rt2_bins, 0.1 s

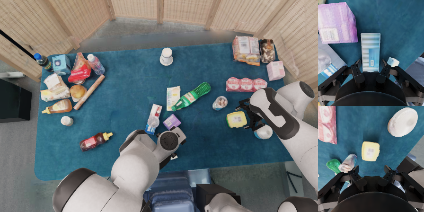R 427 -318 137, -14 32 -94, -93 -37 1, 85. L 294 39 14, -1 0 -100, -78 -63 0, 68. Camera 239 75 1100, 24 0 -97, 2 -100 0

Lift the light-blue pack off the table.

0 128 128 128 128 128 128 0 128 129 129 128 127 128 51
